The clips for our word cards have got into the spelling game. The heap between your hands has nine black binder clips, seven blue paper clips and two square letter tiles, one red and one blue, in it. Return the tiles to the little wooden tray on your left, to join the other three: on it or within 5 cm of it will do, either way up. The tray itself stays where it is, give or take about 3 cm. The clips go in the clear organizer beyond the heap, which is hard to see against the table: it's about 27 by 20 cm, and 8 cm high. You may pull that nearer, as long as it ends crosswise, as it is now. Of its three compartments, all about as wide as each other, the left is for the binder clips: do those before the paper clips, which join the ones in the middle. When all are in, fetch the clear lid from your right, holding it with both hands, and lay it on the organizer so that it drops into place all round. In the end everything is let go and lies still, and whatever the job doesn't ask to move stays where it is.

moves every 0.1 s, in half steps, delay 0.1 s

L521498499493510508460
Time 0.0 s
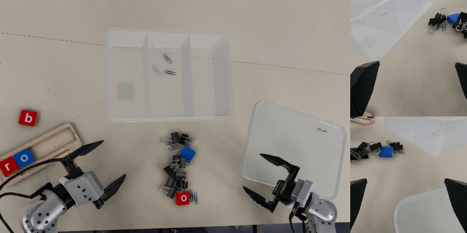C574 R585663233416520551552499585082e615647164 L508663240575532557556514418082e484642171

L543494497485522516460
L577492494475538532468
L597494490469548541487
L606500485468552553500
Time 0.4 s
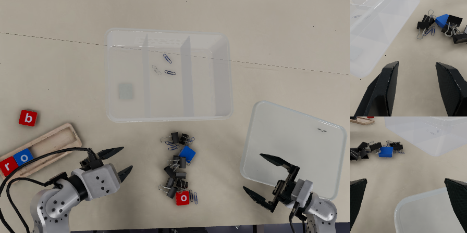C574 R585663233416520551552499585082e615647164 L520660241579549538536513408037e483638179

L600508482470550558500
L591516481476546567500
L582520481481542571500
L574524483488540572500
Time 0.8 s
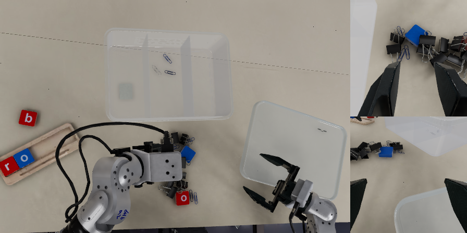C574 R585663233416520551552499585082e615647164 L539659240562578507500509400036e489631200

L566526486492538572500
L543524493496528562500
L527518501500520551500
L506512504500508529500
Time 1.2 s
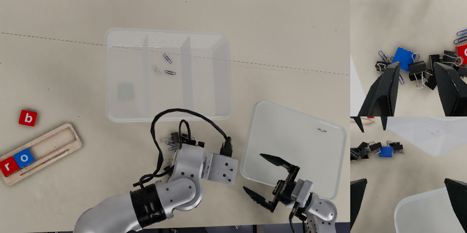C574 R585663233416520551552499585082e615647164 L552662236529596493475500403036e503623214

L499504507502500513500
L495498509
L501494511
L501494511
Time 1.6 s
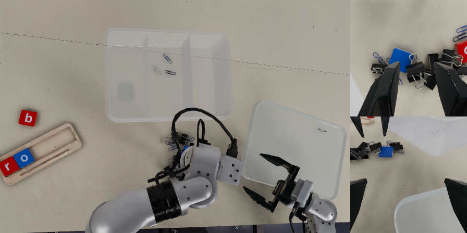C574 R585663233416520551552499585082e615647164 L551663236525596492475499403036e506622216

L500494509
L503494507
L503494505
L502496504
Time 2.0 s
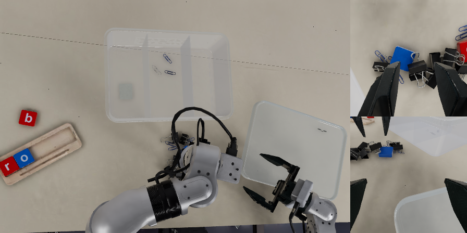C574 R585663233416520551552499585082e615647164 L551663237525597493475500403036e506622216

hold
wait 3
L494506501501490502500
L488514499501478502500
L481528498500464500500
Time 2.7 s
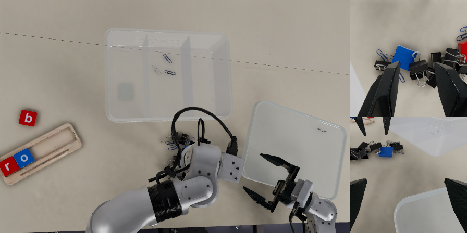C574 R585663233416520551552499585082e615647164 L550663237525597495480500402036e506623215

L477538498500456500500
L484536499502468499500
L493532499502484499500
L500520500
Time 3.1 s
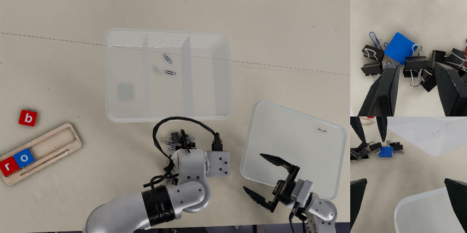C574 R585663233416520551552499585082e615647164 L547669237526597500500500400036e505627213

L500514500
L500508500500500500464
L501506497500500500464
L501504497500500500477
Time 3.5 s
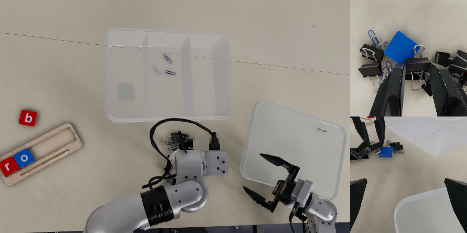C574 R585663233416520551552499585082e615647164 L547671238526597501501501400025e505628213

L501504497498500501477
L502504495498502501477
L500484496
L498464496
L494436501
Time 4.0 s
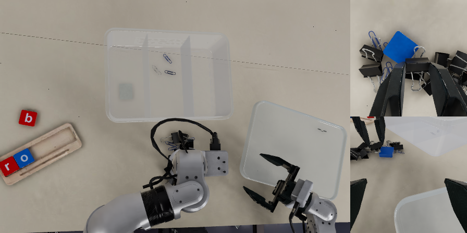C574 R585663233416520551552499585082e615647164 L547668238526597502501502400025e505626214

L490424502
L485434505
L484448508
L488472503e488464503
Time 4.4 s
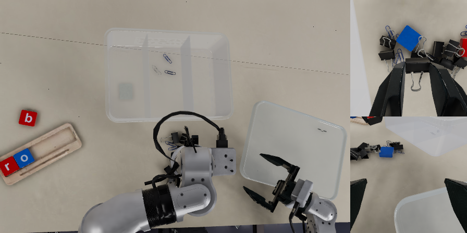C574 R585663233416520551552499585082e615647164 L545656240525597502501502400024e503618216

L496486502e492476502
L500500496
L500502496
hold
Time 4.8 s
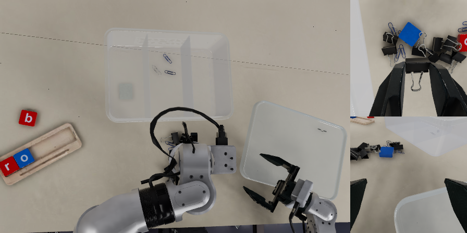C574 R585663233416520551552499585082e615647164 L544655240525597501501501400024e502615216

hold
hold
hold
hold
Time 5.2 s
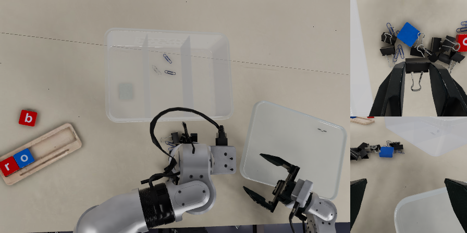C574 R585663233416520551552499585082e615647164 L544655240525597500500500400024e501615216

L491488509505484491490
L483480515507472481490
L472464524513450467490
L466452531518438458490
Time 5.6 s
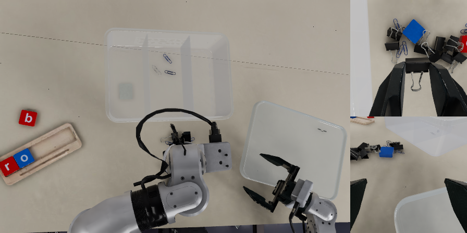C574 R585663233416520551552499585082e615647164 L541652242533594508516503401024e498617214

L459444539521428455490
L453440545521426455490
L442440550521422459490
L437442545518420463490e449476467
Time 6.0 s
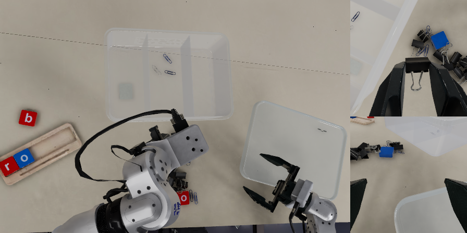C574 R585663233416520551552499585082e615647164 L530644251544581539558507419024e491621209

L432458543507420472490
L414466556500414478490
L429510565485432492490
L448554567474450506490
